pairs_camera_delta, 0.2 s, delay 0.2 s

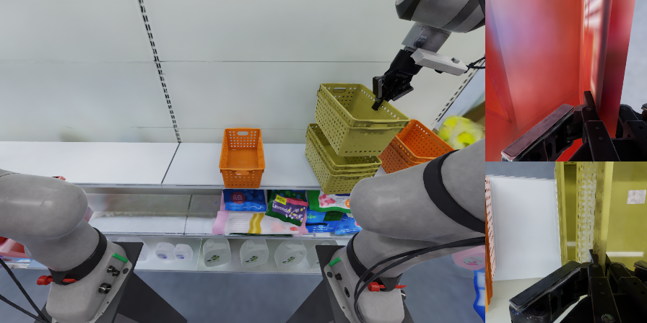R 445 -183 663, -22 74 63, -97 -14 -18, 5. L -811 259 595, 3 54 84, -5 84 -53, 15. Camera 638, -1 -73 -69

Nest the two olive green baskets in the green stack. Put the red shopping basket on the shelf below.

R: position x=+0 y=-3 z=+9 rotation rx=-1.0 ry=-1.7 rz=-0.9 grip=-5 | L: position x=-7 y=+128 z=+121 rotation rx=+3.1 ry=-2.0 rz=-0.8 grip=-15
